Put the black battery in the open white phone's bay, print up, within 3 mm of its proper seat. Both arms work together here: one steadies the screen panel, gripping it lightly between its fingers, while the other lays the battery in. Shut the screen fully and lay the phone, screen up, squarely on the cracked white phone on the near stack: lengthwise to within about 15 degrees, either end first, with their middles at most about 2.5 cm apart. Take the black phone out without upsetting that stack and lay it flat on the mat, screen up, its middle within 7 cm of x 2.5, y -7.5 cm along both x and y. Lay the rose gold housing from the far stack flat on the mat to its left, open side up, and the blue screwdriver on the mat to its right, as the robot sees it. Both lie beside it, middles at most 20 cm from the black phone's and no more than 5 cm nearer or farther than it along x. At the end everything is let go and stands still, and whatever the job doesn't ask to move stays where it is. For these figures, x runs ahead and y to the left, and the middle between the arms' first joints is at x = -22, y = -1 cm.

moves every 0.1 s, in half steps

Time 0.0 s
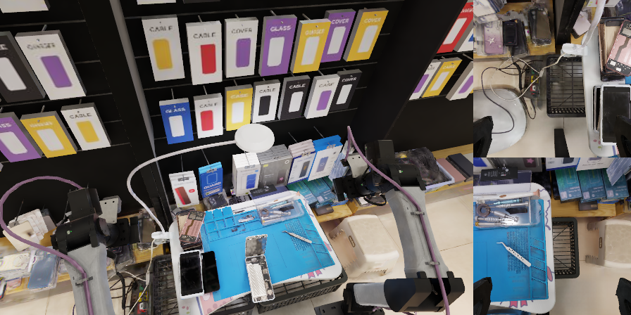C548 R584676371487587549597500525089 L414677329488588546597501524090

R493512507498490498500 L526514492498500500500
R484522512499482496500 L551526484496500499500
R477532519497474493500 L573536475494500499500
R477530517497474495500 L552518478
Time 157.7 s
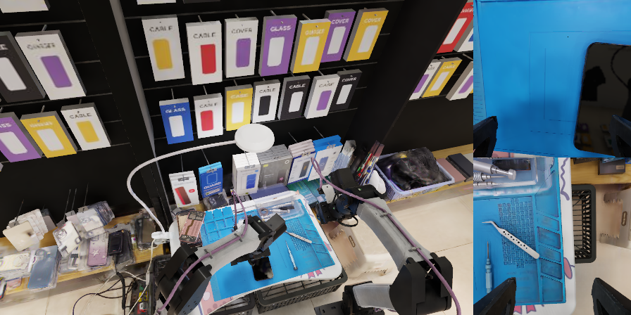C548 R576711367491594532597501524054 L503728339479595523594513531083

L439428553501516484500
L436436548498522486500
L439444543496526485500
L464450525498524486500
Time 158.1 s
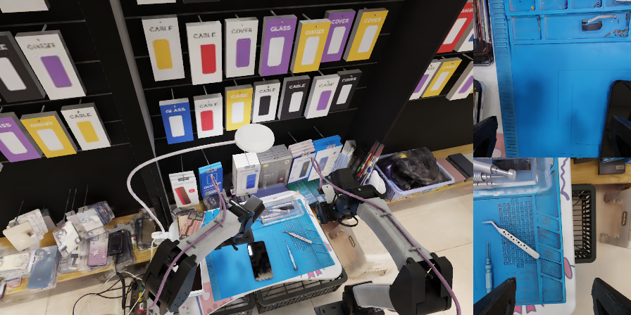C548 R576711367491594532597501524054 L490724348481596521595513528083

L464454523498528486500
L457456526496532485500
L444454532495536483500
L455454527499528484500
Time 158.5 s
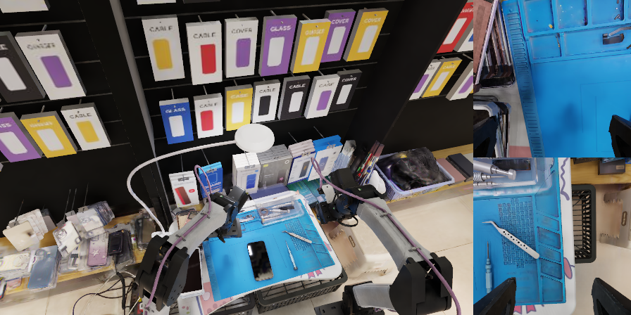C548 R576711367491594532597501524054 L480724353484597516598513518083

L457452528499532484500
L459450528499538484500
L454448533497540483500
L459452530500532486500
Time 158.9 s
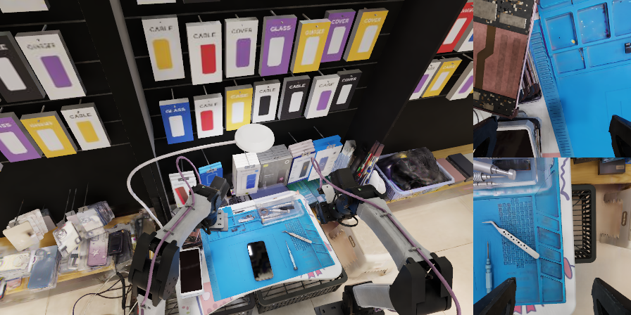C548 R576711367491594532597501524054 L469721359488598514599511506083

L468462521498532488500
L480472513496530487500
L484476514496528487500
L483474516498524488500
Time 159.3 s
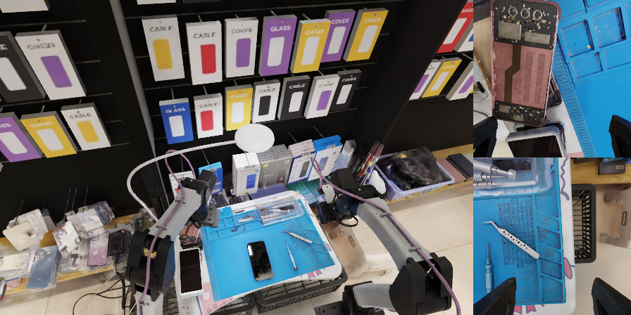C548 R576711367491594532597501524054 L463720362491599511599510495083

L486472514500520488500
L494472511500518488500
L499472508500516488500
L499472508502514488500
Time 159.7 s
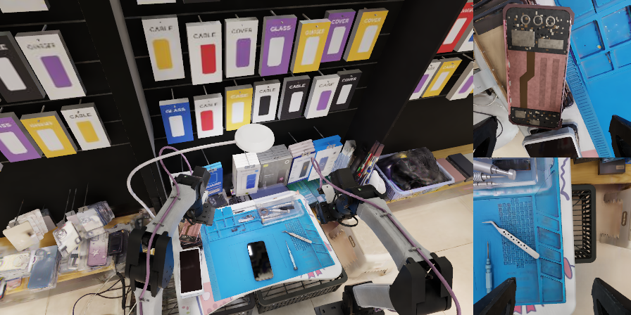C548 R576711367491594532597501524054 L459720364492599509599509489083

L497472508502514488500
L496472510502512488500
L501474508504510488500
L507474505504508488500
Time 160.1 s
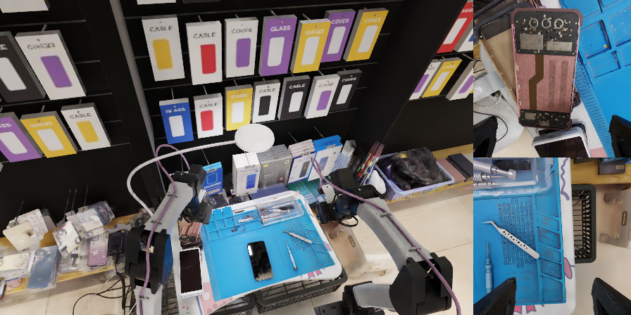C548 R576711367491594532597501524054 L456720365493599507599508485083

L512474502506508489500
L514474502506506489500
L514474504506504489500
L514474504506504489500
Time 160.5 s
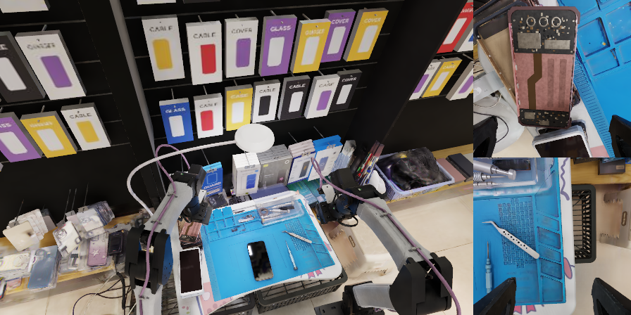C548 R576711367491594532597501524054 L457720365494600507598507484083

L512476504507504491500
L508478503507502493500
L504480503505500497500
L502480502507500497500
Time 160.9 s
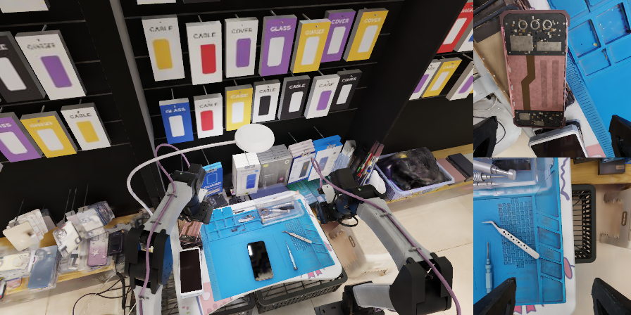C548 R576711367491594532597501524054 L458719365497600507598504482083

L500482502
L498486502
L498496502
L498506500
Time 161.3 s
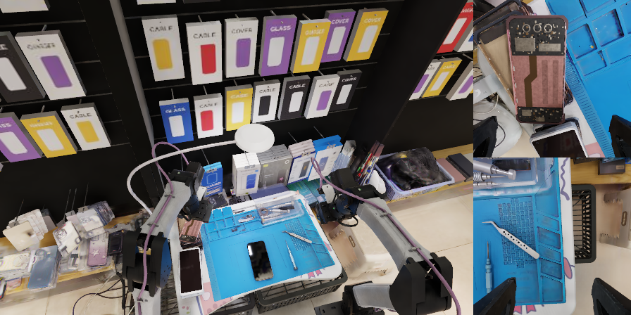C548 R576711367491594532597501524054 L458716365498599510598504483083

L500508500
L498510498
L498508498
L498508498
L498508498
L498508498
L500506500
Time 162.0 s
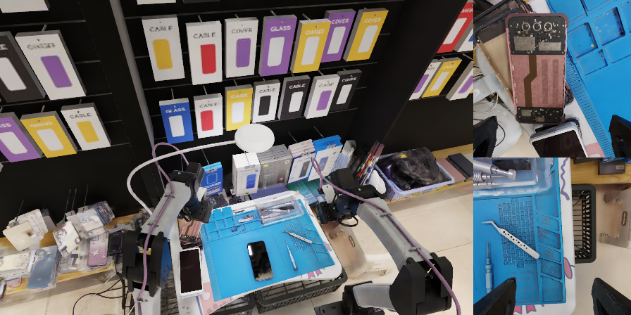C548 R576711367491594532597501524054 L458716365498600510598504482083

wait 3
L493522509493500503500
L483544518489502502500
L478560525487502504500
L476562525487502504500
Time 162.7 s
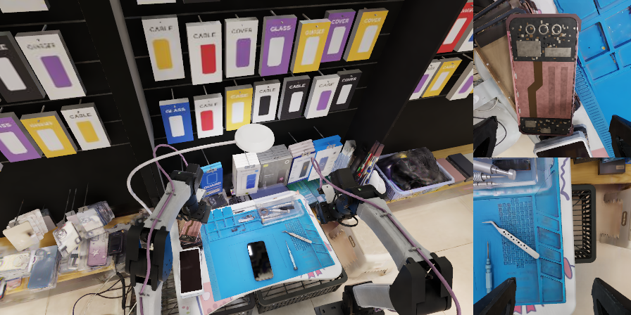C548 R576711367491594532597501524054 L455723367497600504598504482083

L482544522491504503500
L491532521
L495526517
L496524514500502500500
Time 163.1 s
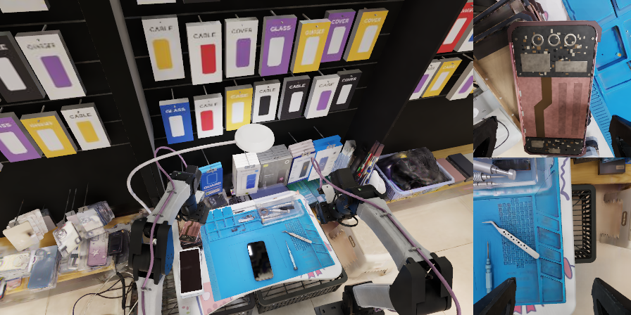C548 R576711367491594532597501524054 L454728369497600502598504481083

L497528508
L497532504
L498532500
L498534498
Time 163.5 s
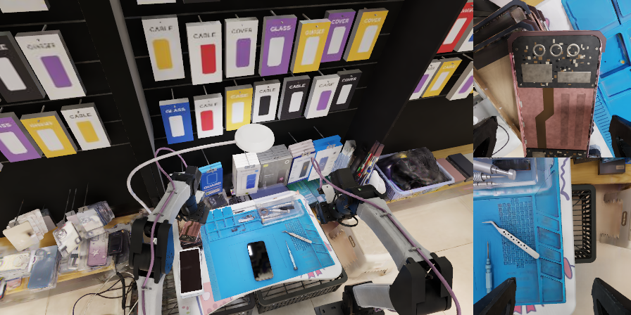C548 R576711367491594532597501524054 L454730370497600503598504481083

L498534498
L498536498
L498530498
L498524498
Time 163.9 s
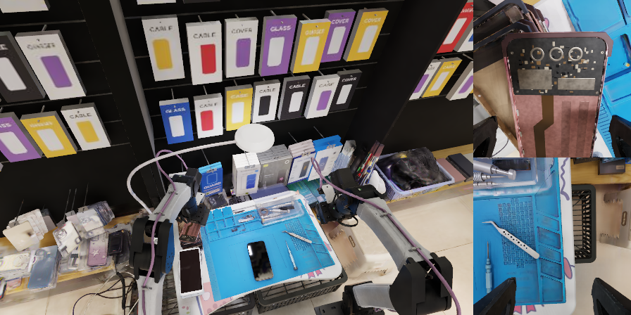C548 R576711367491594532597501524054 L454732370497600503598504481083

L498518498
L497516495
L497516493
L497516493494500501495
L497516493494500501495
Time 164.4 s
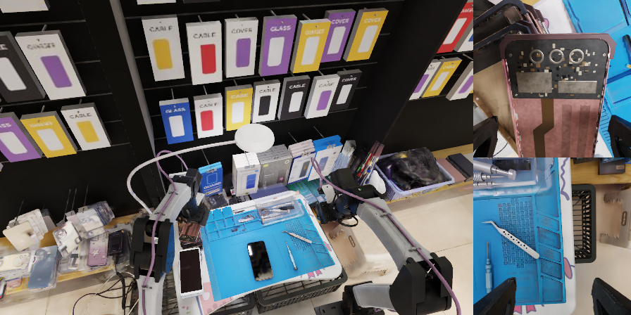C548 R576711367491594532597501524054 L454734370497600502598504481080

L499510496496500501492
L498502498498500502492
L500498498500500500492
L500496498500500500492
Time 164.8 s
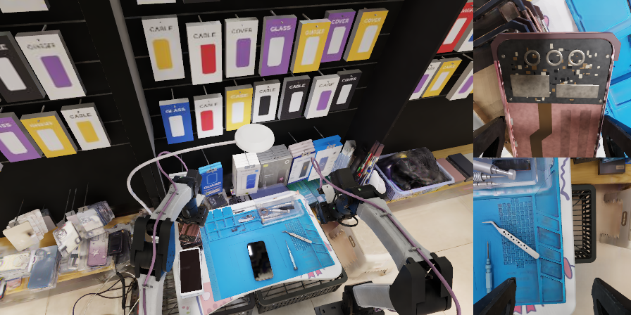C548 R576711367491594532597501524054 L453735370496600501598504481069

L500496498500500500492
L500496498500500500492
L500498498500500500495
L500498498500500500495
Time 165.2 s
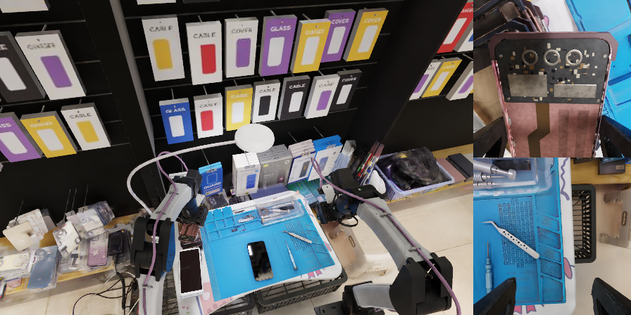C548 R576711367491594532597501524054 L453735370496600501598504481067

L500498498500500500506
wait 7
L501478496
L499458492
L528448490500494500500
L556438495502488500500
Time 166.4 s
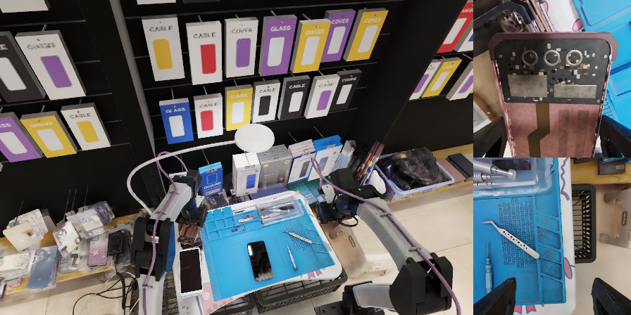C548 R576711367491594532597501524054 L453734368496600497598504481067

L562440506508486499500
L578448506508484499500
L581462503506478499500
L587466504504474499500
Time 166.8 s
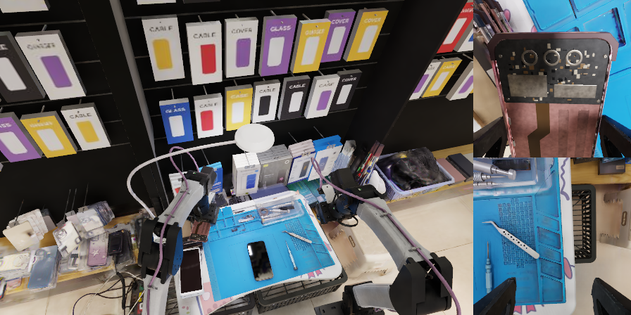C548 R576711367491594532597501524054 L466726367496600500599504486067

L564480506504476499500
L562492490500476500500
L561498471498472500500
L572494465500470500500
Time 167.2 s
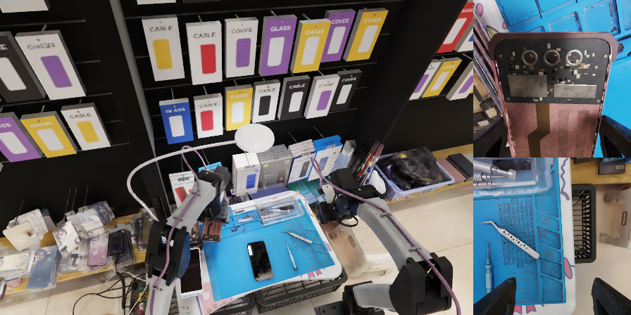C548 R576711367491594532597501524054 L477724364495600500600505495067

L557494475500476500500
L549496461502478498500
L540500450504476499500
L540500438505474497500
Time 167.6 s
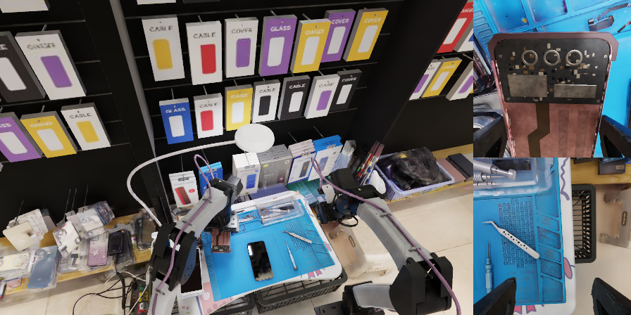C548 R576711367491594532597501524054 L483727354492600494600508503067

L540484466511480494500
L548490475515480492500
L547506473515478492500
L547524457513476494500
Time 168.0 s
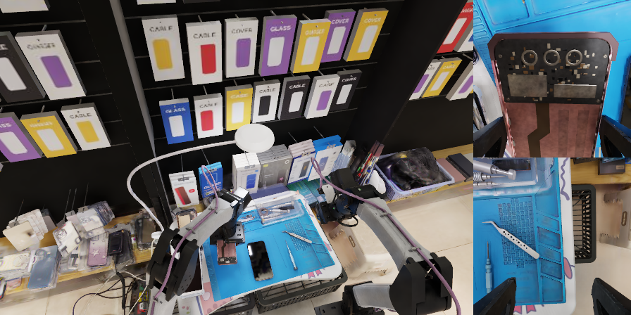C548 R576711367491594532597501524054 L488730345492599494599509509067

L543516472513482492500
L546520481516482490500
L542524490516482490500
L537530486514482490500
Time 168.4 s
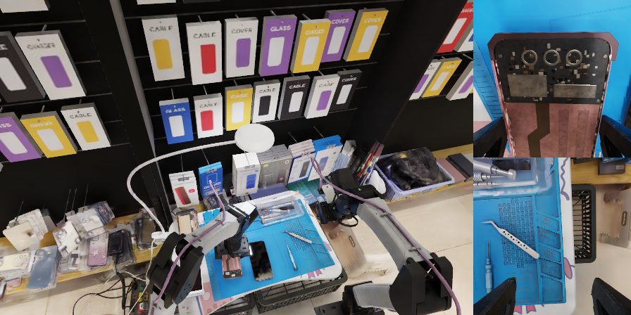C548 R576711367491594532597501524054 L492737337491599494598510515067

L536524490512486490500
L532518503514488490500
L528510517514490490500
L525508520512492490500
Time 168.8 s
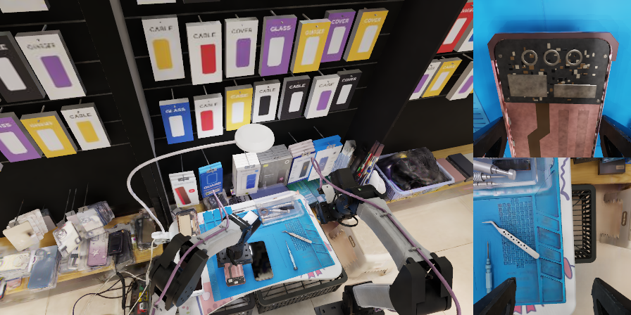C548 R576711367491594532597501524054 L494743334492600496598509519067

L522510518509494491500
L518512515507496493500
L517510511507496495500
L515512510505496495500
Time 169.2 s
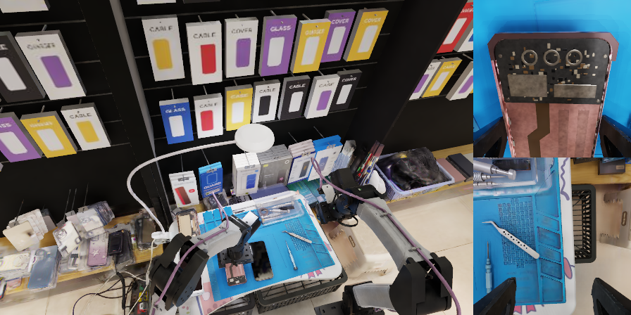C548 R576711367491594532597501524054 L495744335493600498598507520067

L513516508505498495500
L513518508505498497500
L513516508
L515510510
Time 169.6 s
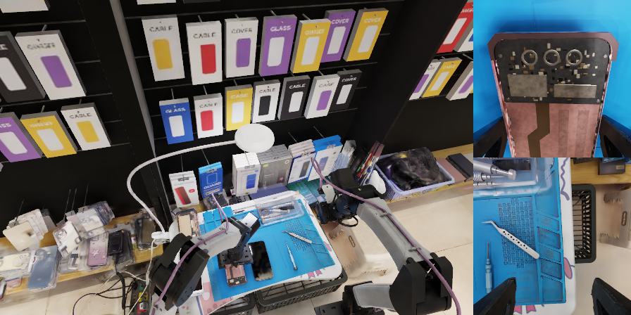C548 R576711367491594532597501524054 L495746335494600499598506520067

L513508508
L511508506
L511508506
L511508506
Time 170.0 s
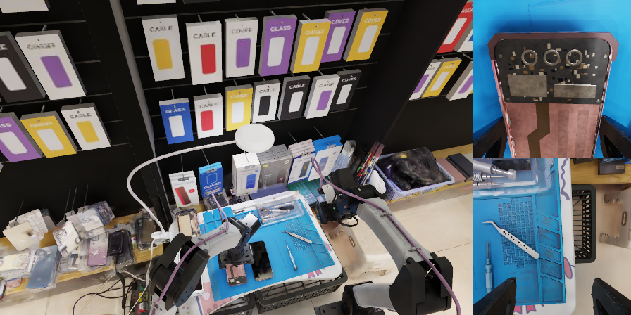C548 R576711367491594532597501524054 L495746336495600500598505520067

L509508506
L507504505
L505502505
L505502505
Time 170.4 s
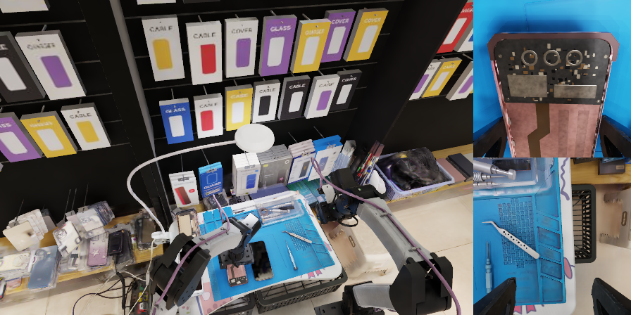C548 R576711367491594532597501524054 L496747336494600500598505521067

L505502505
L503502505
hold
hold
hold
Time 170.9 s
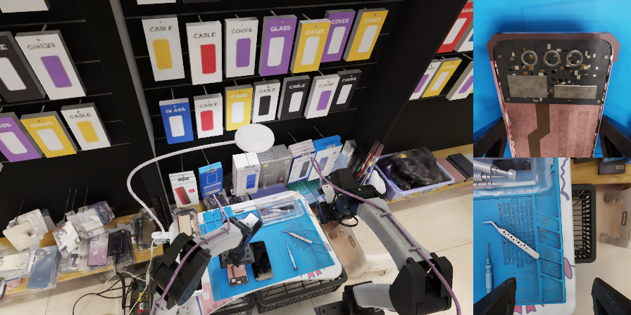C548 R576711367491594532597501524054 L496747336495600500598505521067

L502500500500500498514
L502500500500500498513
L500500500500500500508
L496500497
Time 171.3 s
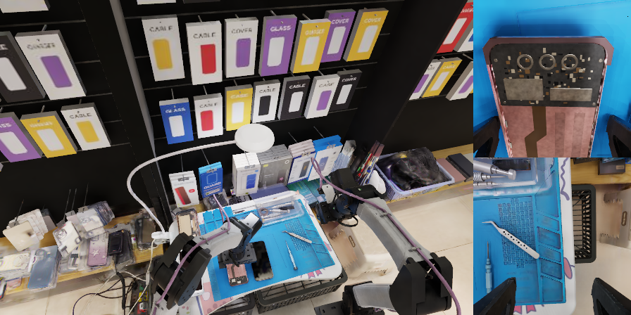C548 R576711367491594532597501524054 L497747337495600501598504521079

L496500497
L496500497
L496500497
L496500497
L497476495
L497450495
L487418494502500500500
L477392492508500499500
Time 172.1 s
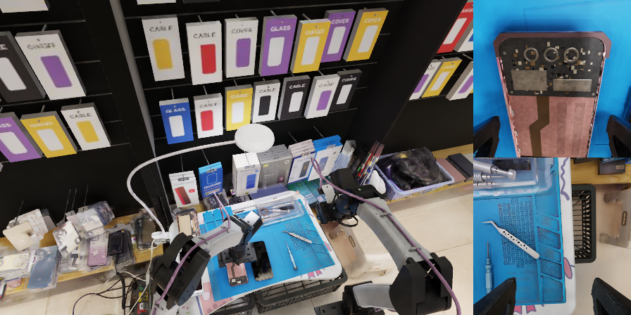C548 R576711367491594532597501524054 L496743336494600499598506521079

L456370483516500501500
L441354478524500502500
L423356476529500507500
L410368469527500510500
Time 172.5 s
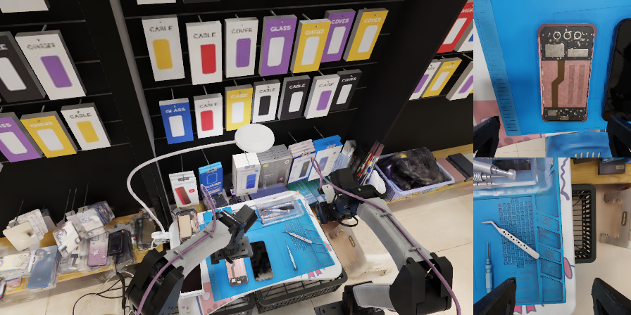C548 R576711367491594532597501524054 L491723333497599510598501522079

L427416476518500511500
L450454486510500512500
L467486493504502511500
L476496496503502509500
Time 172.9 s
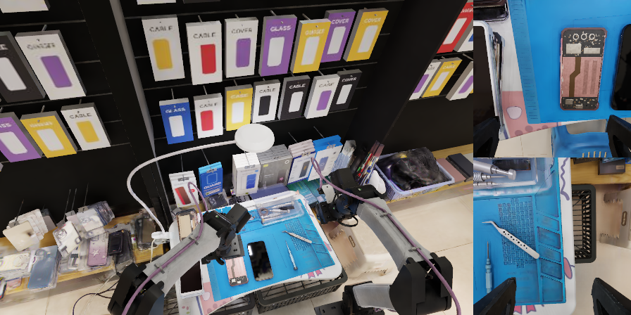C548 R576711367491594532597501524054 L485716331494599515598502522079

L482496499503502507500
L484494499503500505500
L486492500
L490492500
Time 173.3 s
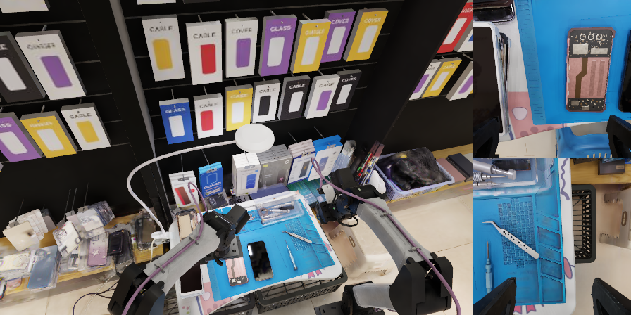C548 R576711367491594532597501524054 L483716331491598515597505522079

L494490501
L498490500
L500494500
hold
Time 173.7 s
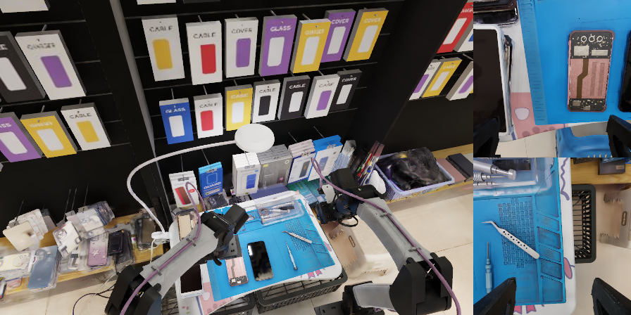C548 R576711367491594532597501524054 L483715331492598517598505522079

hold
hold
hold
hold
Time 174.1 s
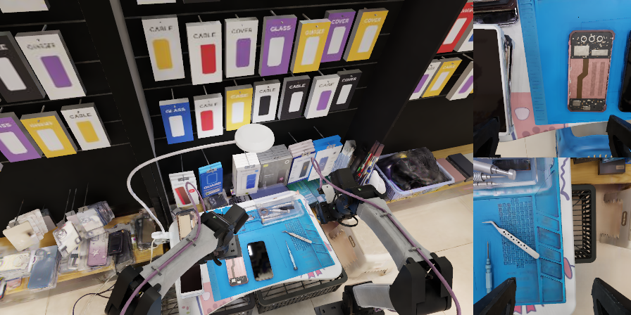C548 R576711367491594532597501524054 L483715331492598517598505522079

hold
hold
hold
hold
